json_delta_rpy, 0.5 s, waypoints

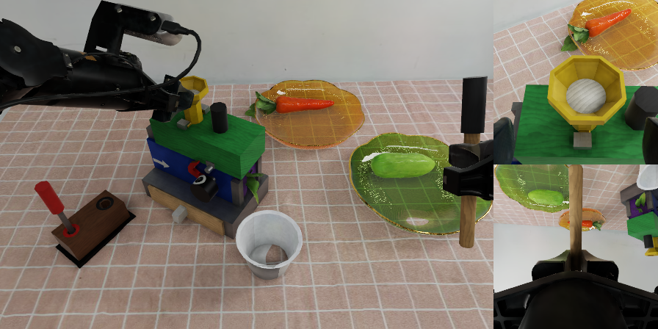R 277 -205 270, 84 13 -53, -15 99 0, 13. L 435 141 250, 70 -41 -59, -51 -86 0, 75. Camera 13 19 529, 70 1 -71, -1 -100 -3

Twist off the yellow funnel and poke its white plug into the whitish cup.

{"right": {"position": {"x": 0.0, "y": 0.2, "z": -0.1}, "rotation": {"roll": 0.0, "pitch": 0.0, "yaw": 0.1}, "grip": 0.00}, "left": {"position": {"x": 6.5, "y": -6.9, "z": 5.4}, "rotation": {"roll": -0.5, "pitch": -1.5, "yaw": -1.0}}}
